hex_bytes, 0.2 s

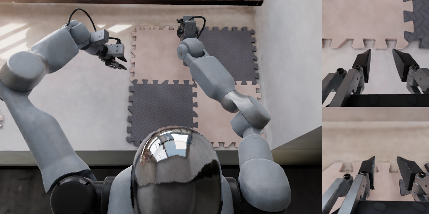R 120 1189 812, 2 60 80, 100 -1 -2, 36. L -157 1178 600, 52 85 1, 1 1 -100, 37. Camera 1234, 0 95 32, 100 0 0

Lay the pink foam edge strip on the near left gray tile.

84D7DB7898017FE8089E96358596688DF81E6BF72A
